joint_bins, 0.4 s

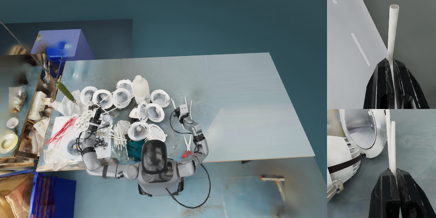R joints -42 -41 4 -6 71 56 -15, 403 -130 88, 80 38 -46, 32 -93 -20, 5. L joints 88 107 79 20 19 -16 46, 352 332 253, 93 -30 24, 35 44 -83, 4. Camera -129 -23 1151, 46 -2 -89, -4 -100 0

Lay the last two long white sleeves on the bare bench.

107 137 130 183 124 131 119 0 128 128 128 128 128 128 128 0
